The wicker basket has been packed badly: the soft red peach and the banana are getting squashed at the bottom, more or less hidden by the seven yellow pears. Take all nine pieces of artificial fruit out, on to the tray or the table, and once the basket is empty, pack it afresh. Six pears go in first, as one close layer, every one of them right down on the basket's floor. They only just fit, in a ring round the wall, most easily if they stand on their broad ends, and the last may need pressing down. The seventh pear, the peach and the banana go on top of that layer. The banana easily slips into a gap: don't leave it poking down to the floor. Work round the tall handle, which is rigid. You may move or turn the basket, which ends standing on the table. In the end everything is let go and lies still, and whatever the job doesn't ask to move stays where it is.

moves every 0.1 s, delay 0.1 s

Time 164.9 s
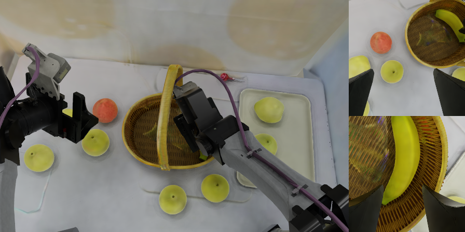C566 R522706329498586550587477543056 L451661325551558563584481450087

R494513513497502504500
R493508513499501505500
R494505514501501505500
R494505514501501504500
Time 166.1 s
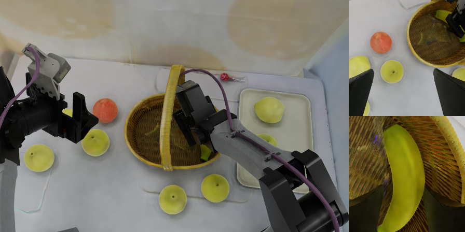C566 R521715335497587549589479541056 L451661325551558563584481450087

R497502504499499502473
R497502504499499502473
R498501503499499502485
R498501503499500501489
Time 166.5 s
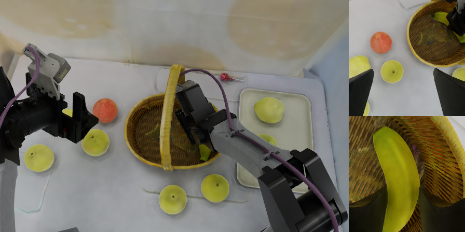C566 R521716335496587549589480542040 L451661325551558563584481450087

R499501503499500501489
R499500503499500501489
R499501503
R499500503
R499500503
R499500503
R499501503
R499501503
R499500503
R499500503
R496497503502498504490
R494493503505497506490
R491486501509495510490
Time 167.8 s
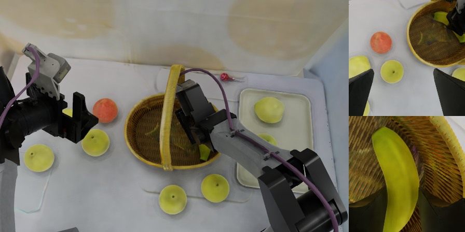C566 R520716336495586551589480541040 L451661325551558563584481450087

R489479497512493513490
R486472497515491516490
R485468497516491518490
R486466496516491518490
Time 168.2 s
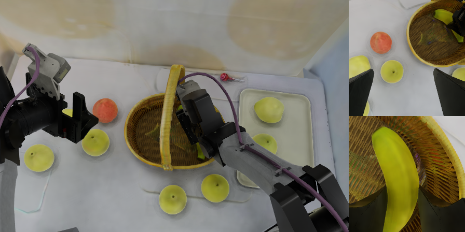C566 R517710337480574564589486543040 L451661325551558563584481450087

R487465495515491518490
R490462495514492519490
R492459495513493520490
R500457495509496520490
